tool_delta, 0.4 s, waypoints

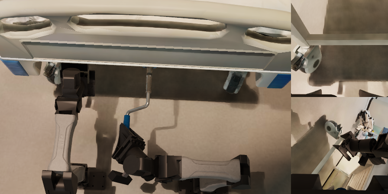R -68 1260 346, -60 40 70, -53 -85 3, 23. L -248 1391 548, 2 67 74, 100 2 -5, 74. Camera 1618, 0 94 34, 100 0 0

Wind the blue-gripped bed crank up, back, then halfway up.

R476442474483501514477 L500500500500500500500
